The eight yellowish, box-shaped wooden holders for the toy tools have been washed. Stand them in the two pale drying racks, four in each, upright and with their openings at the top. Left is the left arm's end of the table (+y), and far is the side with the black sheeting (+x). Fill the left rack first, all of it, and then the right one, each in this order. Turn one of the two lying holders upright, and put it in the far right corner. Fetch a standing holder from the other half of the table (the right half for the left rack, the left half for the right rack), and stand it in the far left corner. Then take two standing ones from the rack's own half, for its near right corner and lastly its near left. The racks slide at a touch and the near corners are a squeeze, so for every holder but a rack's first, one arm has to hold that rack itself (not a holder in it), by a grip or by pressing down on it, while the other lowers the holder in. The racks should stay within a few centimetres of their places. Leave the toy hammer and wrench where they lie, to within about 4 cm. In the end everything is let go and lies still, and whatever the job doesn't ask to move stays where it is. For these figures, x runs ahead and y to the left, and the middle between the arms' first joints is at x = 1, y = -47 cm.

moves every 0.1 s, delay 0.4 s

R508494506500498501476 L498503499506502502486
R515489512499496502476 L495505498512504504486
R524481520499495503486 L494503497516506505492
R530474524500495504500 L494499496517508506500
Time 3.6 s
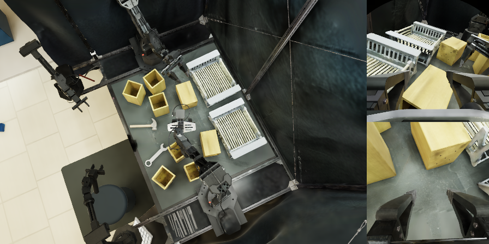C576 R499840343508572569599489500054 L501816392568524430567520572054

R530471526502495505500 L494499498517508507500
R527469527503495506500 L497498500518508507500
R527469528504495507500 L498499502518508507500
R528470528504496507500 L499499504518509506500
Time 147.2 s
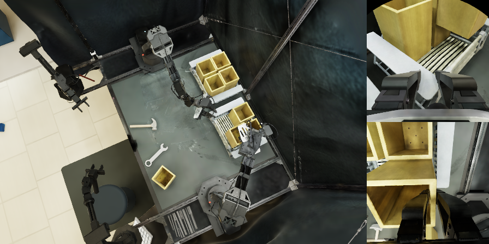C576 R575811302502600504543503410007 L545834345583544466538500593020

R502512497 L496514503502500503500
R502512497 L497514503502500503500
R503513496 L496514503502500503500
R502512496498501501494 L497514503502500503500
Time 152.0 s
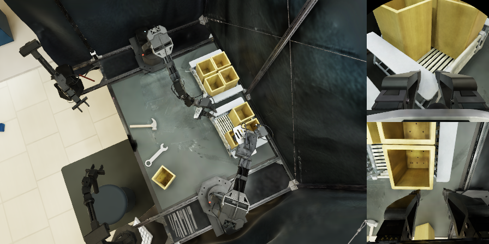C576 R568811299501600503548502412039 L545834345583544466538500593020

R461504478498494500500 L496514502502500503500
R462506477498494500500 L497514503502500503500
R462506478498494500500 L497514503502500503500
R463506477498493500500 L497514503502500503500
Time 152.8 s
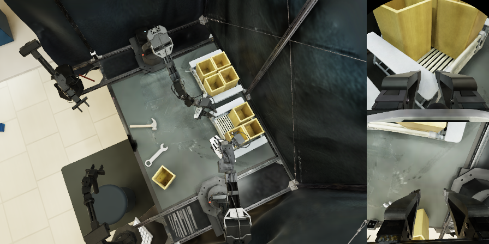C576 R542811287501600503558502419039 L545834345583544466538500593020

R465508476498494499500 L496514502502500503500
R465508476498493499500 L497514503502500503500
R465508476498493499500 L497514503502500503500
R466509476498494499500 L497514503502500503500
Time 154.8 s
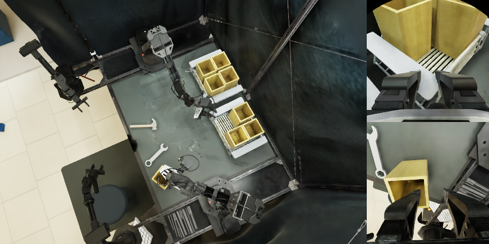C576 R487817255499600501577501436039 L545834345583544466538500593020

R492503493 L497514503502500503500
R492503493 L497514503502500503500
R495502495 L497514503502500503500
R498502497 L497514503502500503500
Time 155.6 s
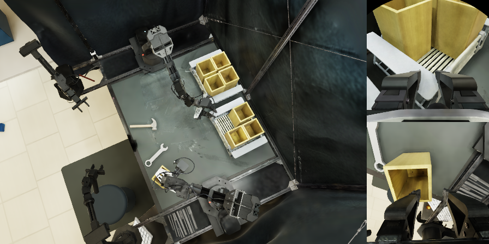C576 R482818252499600501578501438039 L545834345583544466538500593020

L497514503502500503500
L497514503502500503500
L497514503502500503500
L497514503502500503500
R500515500 L497514503502500503500
R500530501 L497514503502500503500
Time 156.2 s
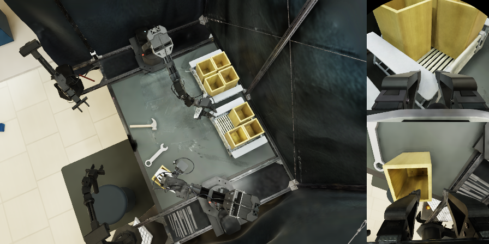C576 R482818252499600501579501438039 L545834345583544466538500593020

R501527500 L497514503502500503500
R503531500 L497514503502500503500
R504536500 L497514503502500503500
R504529499 L497514503502500503500
R504518499 L497514503502500503500
R505510499 L496514502502500503500
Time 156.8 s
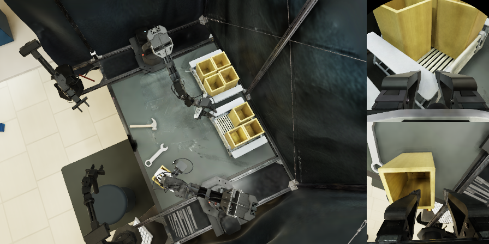C576 R481825252498600501579502438039 L545834345583544466538500593020

R505507499 L497514503502500503500
R504504500 L497514503502500503500
R505502499 L497514503502500503500
R505501499 L497514503502500503500
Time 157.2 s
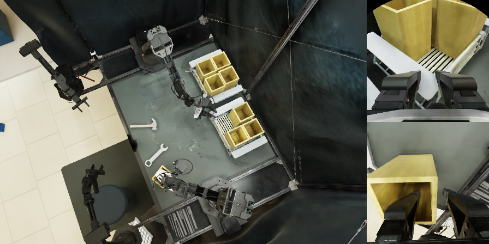C576 R481833252498600501579502438039 L545834345583544466538500593020

R504501500499500499461 L497514503502500503500
R503501500499500499461 L497514503502500503500
R503501500499500499474 L497514503502500503500
R502501500500499500494 L497514503502500503500
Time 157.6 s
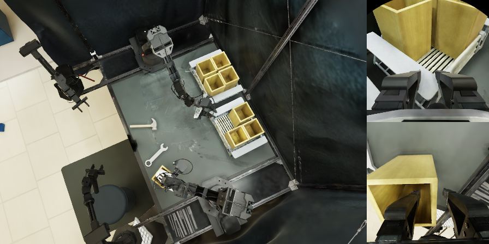C576 R481834252499600501579502438039 L545834345583544466538500593020

R502500500500500500494 L497515503502500503500
R502501500500500500494 L497514503502500503500
R502488501 L497514503502500503500
R502476500 L497514503502500503500
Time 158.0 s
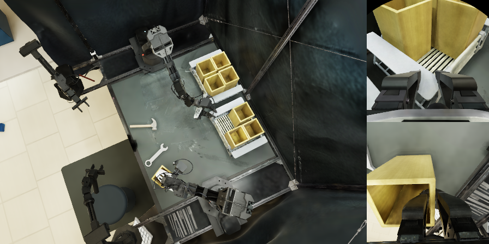C576 R481834252499600501579501439007 L545834345583544466538500593020

R499460501 L497514503502500503500
R495448502 L497514503502500503500
R495461502 L496514502502500503500
R496478502 L497514503502500503500
R495490502 L496515503502500503500
R495493502 L497514503502500503500
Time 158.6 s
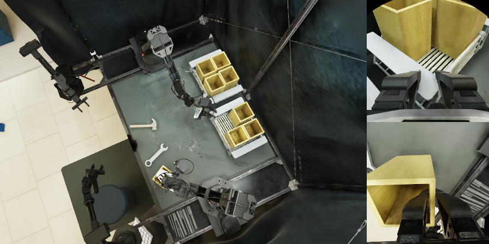C576 R483827251502600500579499439007 L545834345583544466538500593020

R495493502 L497514503502500503500
R495493502 L497514503502500503500
R496495501 L497514503502500503500
R498497501 L497514503502500503500
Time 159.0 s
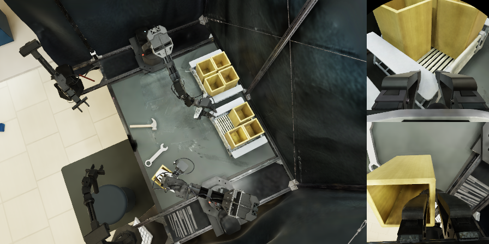C576 R483821251502600500579499439007 L545834345583544466538500593020

L497514503502500503500
L497514503502500503500
L497514503502500503500
L497514503502500503500
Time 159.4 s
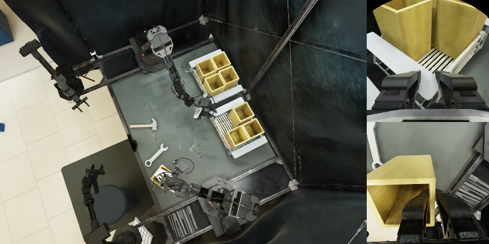C576 R482819252500600501579500439007 L545834345583544466538500593020

L497514503502500503500
R507497507500507500494 L497514503502500503500
R513493515500514500494 L497514503502500503500
R521490522500520500494 L496514502502500503500
R524489524500522500494 L497514503502500503500
R525489524500523500494 L497514503502500503500
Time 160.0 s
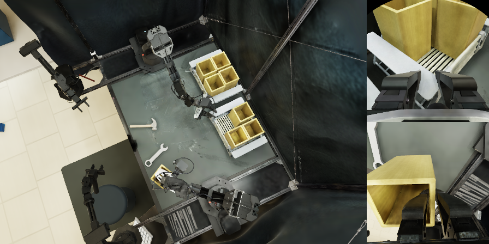C576 R482819252499600501579501438007 L545834345583544466538500593020

R526490523499524499494 L496515503502500503500
R526490524499524499494 L497514503502500503500
R525490524499523499494 L497514503502500503500
R524489525500523499494 L497514503502500503500
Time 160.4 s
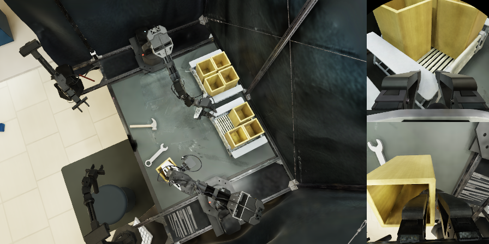C576 R488814259498600501563503422007 L545834345583544466538500593020

R524489524500524500494 L497514503502500503500
R524488524500524500494 L497514503502500503500
R524488525500524500494 L497514503502500503500
R524489525499523500494 L496516503502500503500
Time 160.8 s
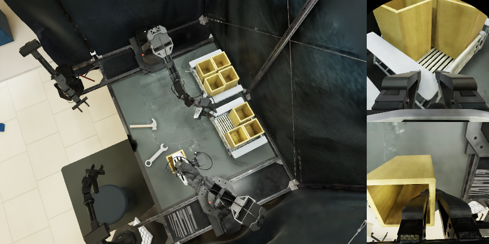C576 R498810269498600501534502406007 L545834345583544466538500593020

R525489525499524500494 L497514503502500503500
R524489525500524500494 L497514503502500503500
R524490526500524500494 L496515503502500503500
R524491527500523501494 L497514503502500503500
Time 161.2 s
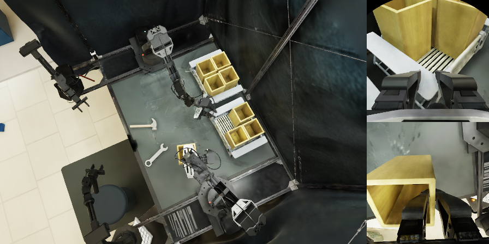C576 R506806277498600502509502400007 L545834345583544466538500593020

R525492529500523501494 L497514503502500503500
R524493531500522502494 L496514502502500503500
R523494532500521502494 L497514503502500503500
R522496533500519502494 L497514503502500503500
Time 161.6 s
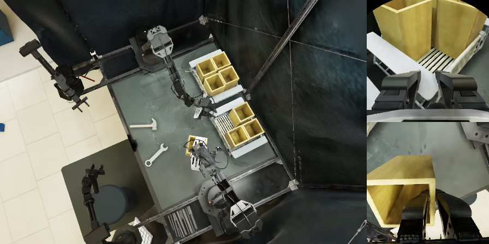C576 R515801286497600504480503402007 L545834345583544466538500593020

R521498535501518502494 L497514503502500503500
R521500536501516502494 L497514503502500503500
R521502537502514502494 L496514502502500503500
R521504535501514501494 L496515503502500503500
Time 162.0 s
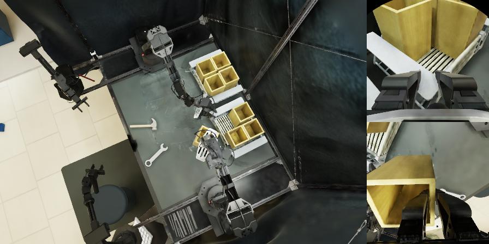C576 R523797297496600507455504411007 L545834345583544466538500593020

R521507535500514501494 L497514503502500503500
R522509533498515500494 L497514503502500503500
R523511531498515500494 L497514503502500503500
R522514527496516499494 L497514503502500503500
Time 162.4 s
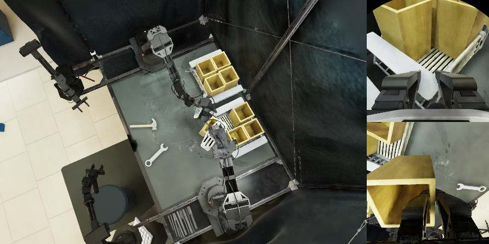C576 R532796310495599510437505422007 L545834345583544466538500593020

R520515523496515499494 L497514503502500503500
R513511515497510499494 L497514503502500503500
R510511511497509499494 L496514502502500503500
R509511509496509499494 L497514503502500503500
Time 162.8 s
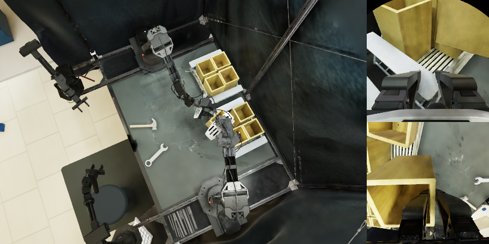C576 R539799320496599510426504433007 L545834345583544466538500593020

R509511509496509499494 L497514503502500503500
R508510507496507499494 L496514502502500503500
R505507504497504499494 L497514503502500503500
R504506503497504499494 L496515503502500503500
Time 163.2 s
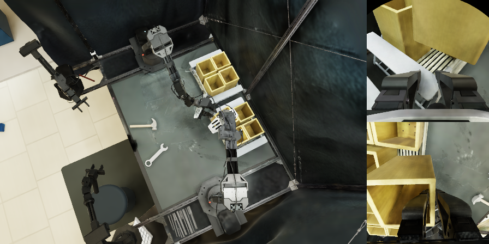C576 R544802325498600507417502444007 L545834345583544466538500593020

R504506504498505499494 L497514503502500503500
R505508505497506499494 L497514503502500503500
R504507505497506499494 L496514502502500503500
R503507504497505499494 L497514503502500503500
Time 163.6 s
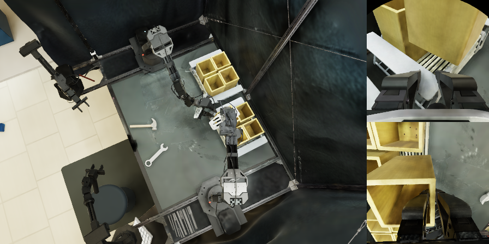C576 R546805328499600504413501450007 L545834345583544466538500593020

R502504502498503499494 L497514503502500503500
R501503500 L496515503502500503500
R500503499 L497514503502500503500
R500502499 L497514503502500503500
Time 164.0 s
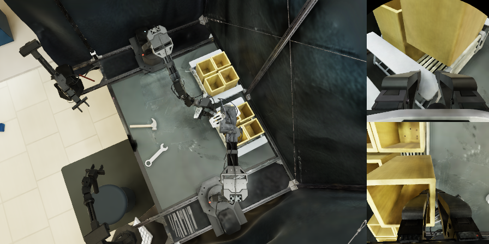C576 R548806329500600501411501455007 L545834345583544466538500593020

L496514502502500503500
R500502499 L497514503502500503500
R500502499 L496515503502500503500
R499502500 L497514503502500503500
L497514503502500503500
L497514503502500503500
